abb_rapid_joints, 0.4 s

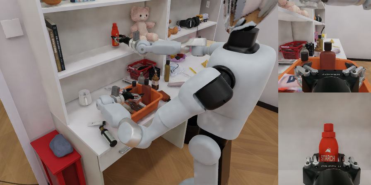R joints 8 63 -47 55 73 6 30, 912 -250 429, 99 -8 7, -8 -100 -1, 57. L joints 29 -69 9 -57 -28 -4 68, 548 -83 159, 3 -99 -17, -100 -3 0, 102. Camera -159 778 835, 54 -66 -53, -78 -63 0
T_ROB_R: MoveAbsJ [7.9,63.3,-46.8,54.5,72.9,6.4,29.9], vmax, fine, tool0;
T_ROB_R: g_MoveTo 57.2;
T_ROB_L: MoveAbsJ [29.4,-68.7,8.9,-57.3,-28.0,-3.5,67.6], vmax, fine, tool0;
T_ROB_L: g_MoveTo 101.8;

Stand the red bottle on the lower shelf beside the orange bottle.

T_ROB_R: MoveAbsJ [8.3,65.7,-46.9,49.8,72.7,7.5,27.8], vmax, fine, tool0;
T_ROB_R: g_MoveTo 33.5;
T_ROB_L: MoveAbsJ [29.2,-68.5,9.4,-57.4,-28.2,-3.6,67.4], vmax, fine, tool0;
